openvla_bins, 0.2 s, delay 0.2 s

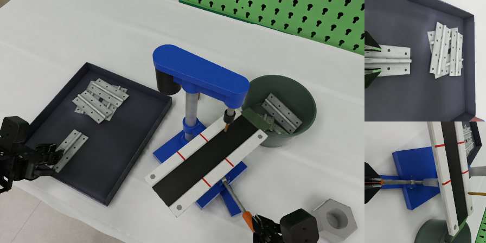R 163 220 627, -30 -27 91, 92 -34 20, 0. L -350 83 804, 37 -16 91, 86 44 -27, 22. Camera 772, 0 -52 -86

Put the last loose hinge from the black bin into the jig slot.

128 128 128 128 128 128 0 129 129 133 128 128 128 57
